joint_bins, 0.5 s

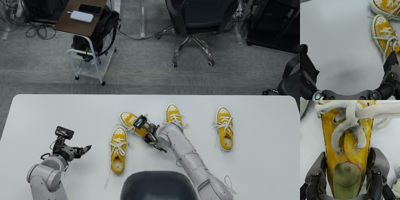R joints -34 -88 42 -45 -61 -22 48, 567 21 26, 33 44 -83, 81 -59 1, 72. L joints 83 -85 -116 -117 62 -35 -69, 457 334 198, 78 -23 -58, -29 -96 -1, 121. Camera 61 14 1313, 48 0 -88, 2 -100 1

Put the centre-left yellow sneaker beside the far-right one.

128 132 132 109 134 132 146 66 128 128 128 128 128 128 128 255
